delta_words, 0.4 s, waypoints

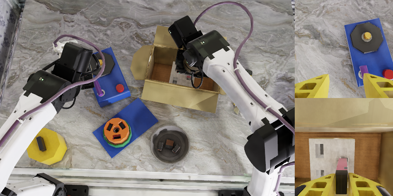R 117 774 384, 5 95 30, 98 2 -21, 13. L -225 729 347, -15 81 57, 98 4 21, 38. Camera 935, -2 94 35, 100 2 0

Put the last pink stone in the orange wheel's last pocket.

R left 3 up 86 near 7 tipaway 4 ccw 3 tipleft 2 close 13 L right 0 open 1
